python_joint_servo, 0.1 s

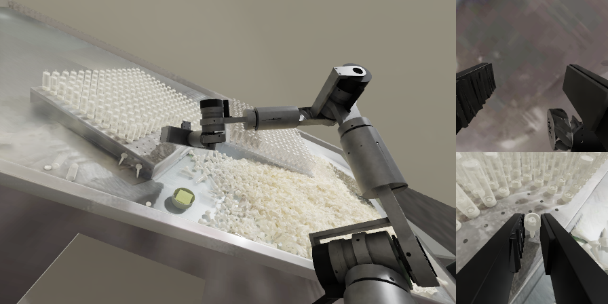R joints 68 41 -44 -96 52 71 105, 825 -432 82, 76 -29 -59, -36 -93 -1, 17. L joints 70 101 -101 -79 12 44 -17, 447 444 -427, 31 0 -95, -3 -100 -1, 72. Base. Head -46 41. Camera 322 -22 478, 50 -71 -49, -59 -69 41
right.servo_j([1.178, 0.715, -0.766, -1.677, 0.899, 1.232, 1.828])
right.gripper.move(0.017)
left.servo_j([1.216, 1.760, -1.762, -1.387, 0.212, 0.759, -0.295])
left.gripper.move(0.072)
base.move(0.000, 0.000, 0.000)
head.move(-0.801, 0.714)

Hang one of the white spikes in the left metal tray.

right.servo_j([1.170, 0.716, -0.767, -1.676, 0.892, 1.230, 1.838])
right.gripper.move(0.011)
head.move(-0.799, 0.714)
